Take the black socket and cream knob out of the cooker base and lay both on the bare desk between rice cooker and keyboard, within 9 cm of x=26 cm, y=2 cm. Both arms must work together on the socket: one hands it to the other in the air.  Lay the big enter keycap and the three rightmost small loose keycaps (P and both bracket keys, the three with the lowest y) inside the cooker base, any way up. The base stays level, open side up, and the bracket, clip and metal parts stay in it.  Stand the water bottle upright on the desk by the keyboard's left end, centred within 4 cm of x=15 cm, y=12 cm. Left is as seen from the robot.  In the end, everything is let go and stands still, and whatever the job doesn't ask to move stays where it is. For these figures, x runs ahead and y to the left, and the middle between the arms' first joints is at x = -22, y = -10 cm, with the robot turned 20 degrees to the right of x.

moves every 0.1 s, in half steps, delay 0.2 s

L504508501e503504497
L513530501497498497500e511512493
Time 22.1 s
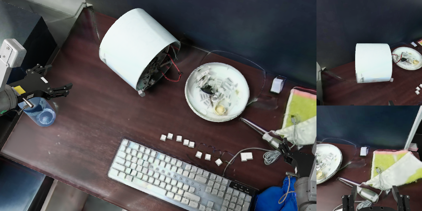C570 R597735310520556580597501475071e562730187 L437704347555559559572501431071e396707239

L531562500492494494500e523524485
L553588496489492491500e536536480
L578604489486494487500e549544476
L601610483486494485500e559548473
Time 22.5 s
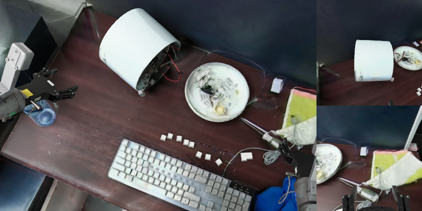C570 R597735310520556580597501475071e562730187 L440713348554560559575497434071e399710237

L626606474485494483500e569548471
L647594462485496481500e577546471
L660574456486498481500e581542472
L665550453488500480500e582536473
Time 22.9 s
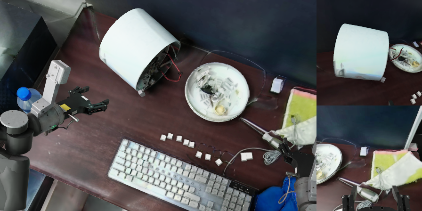C570 R597735310520556580597501475071e562730187 L460734345556560557578484439071e411719231

L664526449490502480500e579530476
L651506453493502481500e573522480
L628494459496502485500e562516485
L597486467497502488500e547510489
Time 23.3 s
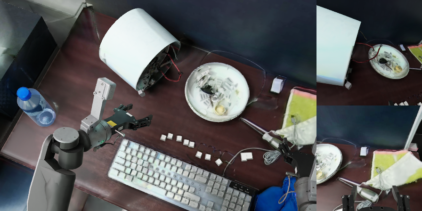C570 R597735310520556580597501475071e562730187 L490744336562558553576470442071e426726226

L559486480498502492500e529506494
L525492491e514502496
L506496498
hold
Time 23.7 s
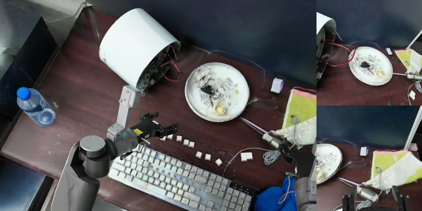C570 R597735310520556580597501475071e562730187 L507743330567554551573464442071e434728224

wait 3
L504502505e503502503
L514510515500496500500e510506514
L530520525496494501500e518510528
L546528533494494502500e527514545
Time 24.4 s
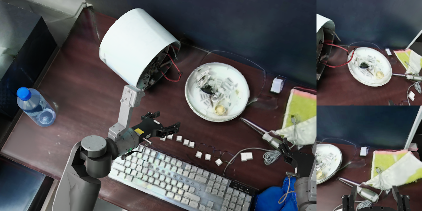C570 R597735310520556580597501475071e562730187 L508743331566554552574464443071e436728225

L560532544495494504500e533514559
L571536547494494508500e540514570
L579536547495494512500e544510579
L581534544496496516500e547504582
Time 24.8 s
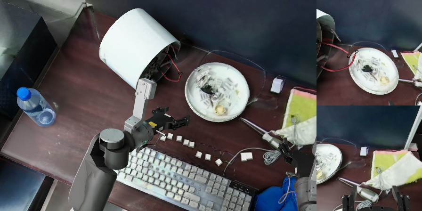C570 R597735310520556580597501475071e562730187 L516749339561558553578465449071e441730234

L578532541497496519500e548498584
L569526541499496525500e548492586
L558520538502496529500e547486582
L544512538504496528500e541482574
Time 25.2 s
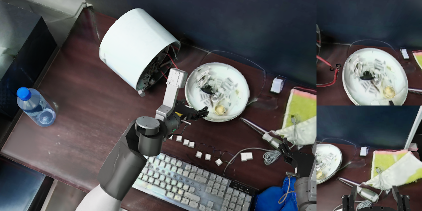C570 R597735310520556580597501475071e562730187 L530757347550568554585474454071e450731250

L532508533505496526500e536480563
L519502530506496523500e529480552
L513500524505498519500e521484540
L506498515503498512500e515490523
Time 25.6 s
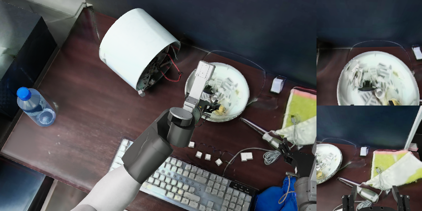C570 R597735310520556580597501475071e562730187 L537760354534575557590493457071e457728263

L504498505e506496509
hold
hold
L500504500
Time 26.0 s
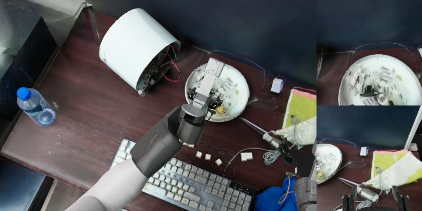C570 R597735310520556580597501475071e562730187 L538759357528575559591500458071e460726268

L500504500
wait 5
L501504502
L501506504
L503512510501496502500
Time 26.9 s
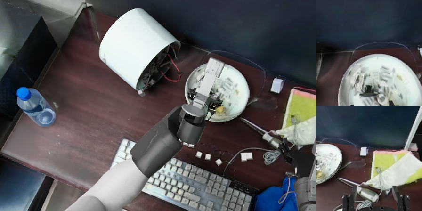C570 R597735310520556580597501475071e562730187 L539759357528576559591500458071e460726268

L504518515e491490527
L508520514500496500500e490486532
L499520521503494503500
L503522518502494501500
